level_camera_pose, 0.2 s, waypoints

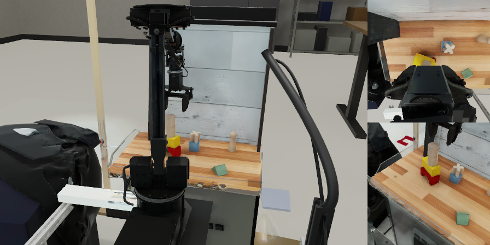R -22 308 834, 0 100 0, 98 0 -22, 49. Camera 451, 0 39 92, 100 -1 0
R495577458500600500598500478049

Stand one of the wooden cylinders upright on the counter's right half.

R491577455500600502598500479050
